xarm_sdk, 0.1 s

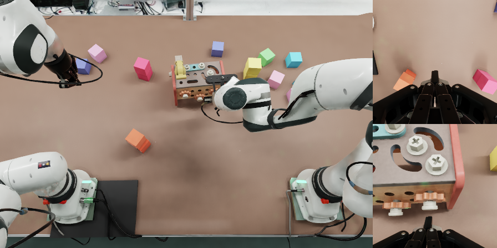R 376 -107 120, 45 4 -89, 8 -100 0, 1. L 330 422 341, 0 0 -100, 100 1 0, 1. Camera -87 27 1040, 35 0 -94, 0 -100 0
right.set_servo_cartesian([376.3, -107.1, 120.0, -179.9, -26.9, 4.6])
right.set_gripper_position(6)
left.set_servo_cartesian([330.1, 421.9, 341.3, -179.9, -0.1, 90.7])
left.set_gripper_position(6)

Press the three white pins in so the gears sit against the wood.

right.set_servo_cartesian([378.1, -108.7, 120.0, -180.0, -26.8, 5.7])
right.set_gripper_position(1)
left.set_servo_cartesian([330.1, 421.9, 341.2, -179.8, 0.0, 90.7])
left.set_gripper_position(0)
